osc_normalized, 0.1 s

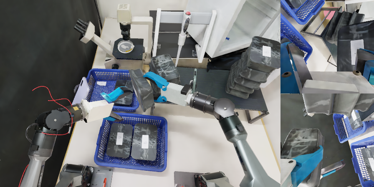R 308 4 348, 50 81 -32, -28 -19 -94, 93. L 253 104 291, 61 -57 -54, 46 -29 84, 126. Camera -81 7 915, 53 3 -85, 6 -100 0

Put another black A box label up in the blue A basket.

[-0.013, 0.007, -0.012, 0.046, 0.038, -0.002, -0.24, 0.037, -0.068, 0.107, -0.113, -0.039, -0.017, -1.00]
